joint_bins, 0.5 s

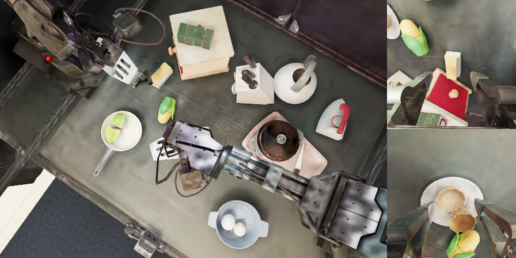R joints 6 43 -24 0 69 -133, -58 67 33, 0 2 -100, -76 65 1, 55. L joints -13 -32 65 37 49 -117, 42 264 91, 35 -32 -88, 18 94 -27, 62. Camera -101 1 726, 14 9 -99, 53 -84 0

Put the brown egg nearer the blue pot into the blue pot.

128 128 127 128 129 128 229 128 128 128 128 128 128 253
